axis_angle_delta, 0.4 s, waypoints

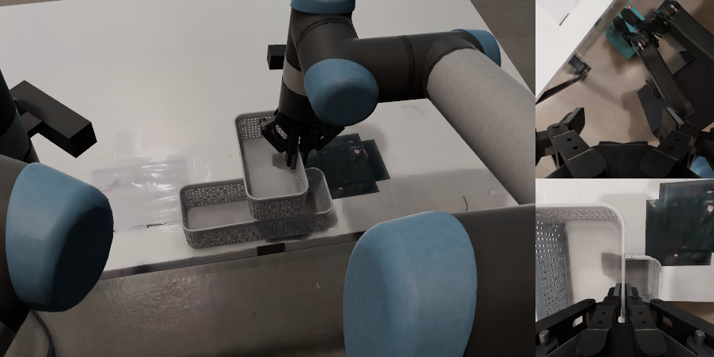R 612 -53 126, -1 8 -100, 9 -99 -9, 4. L 331 245 307, 1 -1 -100, -66 -75 0, 85. Camera -46 35 849, 65 -4 -76, -7 -100 0

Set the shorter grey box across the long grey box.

right position: -2.0 2.6 -2.2; rotation: 0.25 0.46 0.85 0.2; gripper: 0.0
left position: 0.0 0.0 0.0
